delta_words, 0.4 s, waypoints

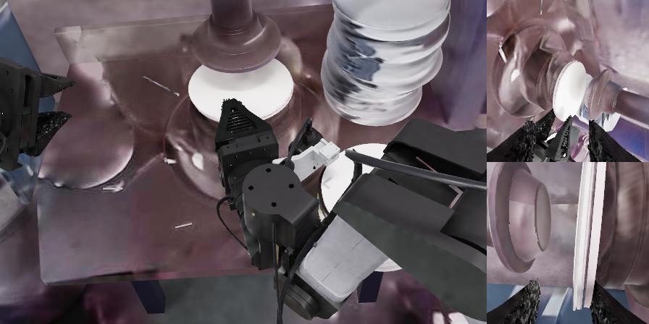R -57 555 484, -25 -5 97, -3 100 5, 37. L -232 452 431, 41 59 70, 28 -81 52, 38. Camera 705, -6 80 60, 100 8 0

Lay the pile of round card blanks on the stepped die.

R right 9 down 23 near 24 tipnear 4 tipright 3 open 1 L right 0 tipaway 0 close 1
